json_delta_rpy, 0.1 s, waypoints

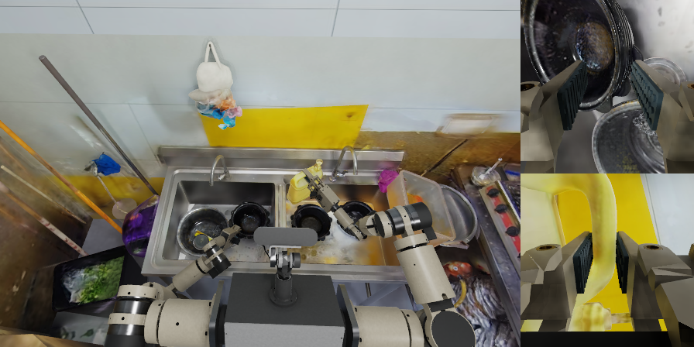R 592 -110 246, 80 59 8, -3 -10 99, 17. L 451 193 -88, 51 -24 -82, -72 40 -57, 35. Camera -103 46 1269, 56 3 -83, 4 -100 -1

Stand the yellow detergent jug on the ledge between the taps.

{"right": {"position": {"x": 4.6, "y": 26.0, "z": 0.9}, "rotation": {"roll": -0.1, "pitch": 0.0, "yaw": 0.0}, "grip": 0.00}, "left": {"position": {"x": 0.0, "y": -0.3, "z": -0.3}, "rotation": {"roll": -0.2, "pitch": -0.2, "yaw": 0.1}, "grip": 0.47}}
